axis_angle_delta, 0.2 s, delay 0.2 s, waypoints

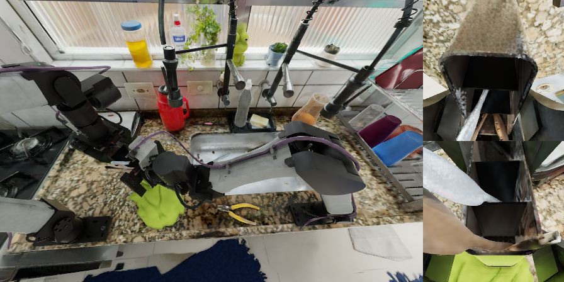R 150 202 126, 48 86 -17, 87 -49 -1, 86. L 189 261 149, 2 4 -100, 88 -47 0, 64. Camera -83 0 561, 60 -7 -79, -7 -100 3

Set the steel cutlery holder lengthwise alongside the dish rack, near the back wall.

right position: 1.0 1.0 -1.5; rotation: -0.88 0.08 0.47 3.1; gripper: 8.7
left position: 0.0 0.0 0.0; rotation: -0.18 0.97 0.14 0.4; gripper: 2.3
